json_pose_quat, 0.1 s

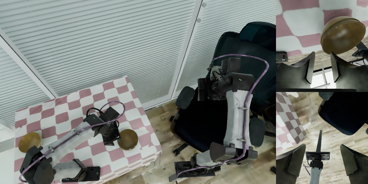R 278 -357 296, 45 0 -89, -1 -100 -1, 87. L 142 115 95, 6 -22 -97, 28 -93 23, 39. Camera -99 1 953, 55 -2 -84, -4 -100 -1
{"right": {"position": [0.278, -0.357, 0.296], "rotation": [0.003, -0.973, 0.007, -0.231], "gripper": 0.087}, "left": {"position": [0.142, 0.115, 0.095], "rotation": [0.116, 0.982, 0.146, 0.015], "gripper": 0.039}}

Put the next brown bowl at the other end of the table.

{"left": {"position": [0.145, 0.111, 0.073], "rotation": [0.117, 0.982, 0.149, 0.014]}}
